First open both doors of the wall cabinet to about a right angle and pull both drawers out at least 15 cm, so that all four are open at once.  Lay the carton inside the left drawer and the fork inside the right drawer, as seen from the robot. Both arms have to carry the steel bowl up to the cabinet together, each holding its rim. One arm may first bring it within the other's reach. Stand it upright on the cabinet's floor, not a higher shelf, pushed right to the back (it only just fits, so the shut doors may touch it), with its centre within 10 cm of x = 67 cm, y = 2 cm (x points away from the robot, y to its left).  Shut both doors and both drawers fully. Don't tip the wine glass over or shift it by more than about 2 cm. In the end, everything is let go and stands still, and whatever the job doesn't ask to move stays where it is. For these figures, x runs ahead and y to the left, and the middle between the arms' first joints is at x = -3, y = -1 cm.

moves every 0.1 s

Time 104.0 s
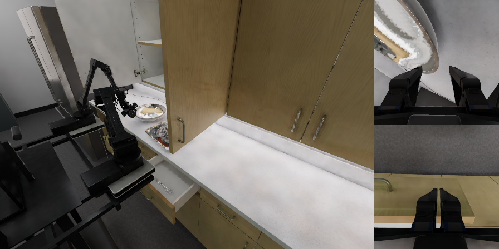C532 R402715438496600502424495564004 L377678587506576565423545454048

R498501502 L499500504
R498501502 L500500503
hold
hold
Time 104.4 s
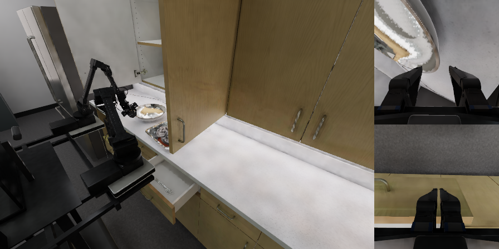C532 R401716439496600503424495564004 L377678588506575566424546454048

hold
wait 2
R502500502500501500500 L499501502500500499500
R504499504501502500500 L499502503
R510501511503504500500 L495505508
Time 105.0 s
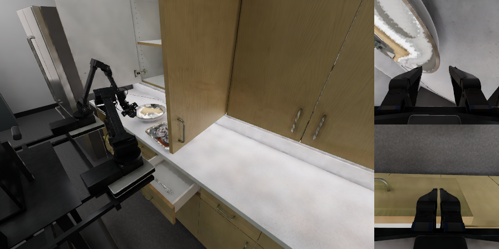C532 R402716439496600503424495564004 L376679589506575566424547454048

R515501517504506499500 L494507512501500500500
R521503523506508499500 L496512516
R523504525507509498500 L499516518
R525504529508510497500 L501516517
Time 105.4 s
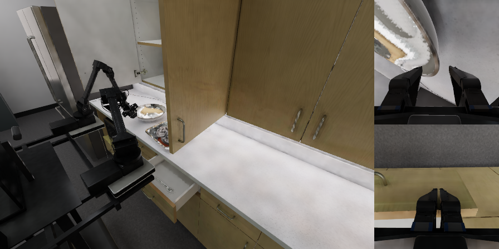C532 R408717445498600509426492567004 L375683595506575566425547454048

R528504530508511497500 L501515515
R528505530509510496500 L501511509
R527506531509509496500 L502506506
R527505531509507495500 L501503503
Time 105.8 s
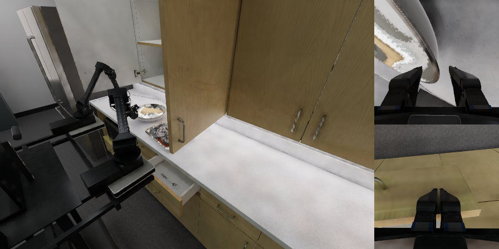C532 R416719454504598518431490571004 L376687598506574566424547454048

R528505531509507494500 L501501502
R529505531510506493500 L500500501500499500460
R530506532510506493500 L500500499500500500460
R530506532510505492500 L500500500500500500467
